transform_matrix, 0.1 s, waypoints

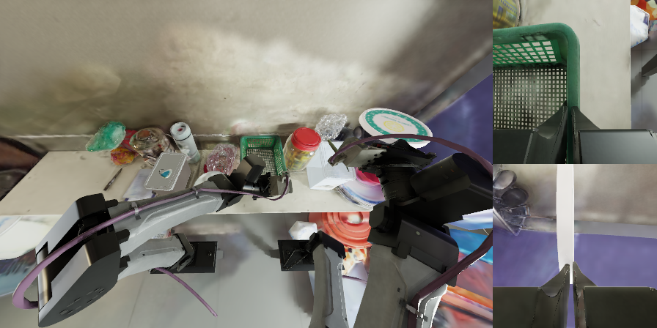R 228 -376 365, 94 -34 -8, 8 0 100, 2. L 214 -85 112, 19 -78 -59, -96 -2 -28, 2. Camera 0 14 626, 55 -1 -84, -2 -100 1
right matrix: 0.336 0.079 0.939 0.228 0.942 -0.001 -0.337 -0.376 -0.026 0.997 -0.075 0.365; gripper: 0.002
left matrix: -0.204 -0.961 0.187 0.214 -0.621 -0.021 -0.784 -0.085 0.757 -0.276 -0.592 0.112; gripper: 0.002

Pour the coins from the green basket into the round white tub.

right matrix: 0.335 0.079 0.939 0.228 0.942 0.001 -0.336 -0.376 -0.027 0.997 -0.074 0.366; gripper: 0.000
left matrix: -0.196 -0.970 0.142 0.213 -0.623 0.012 -0.782 -0.087 0.757 -0.242 -0.607 0.070; gripper: 0.000
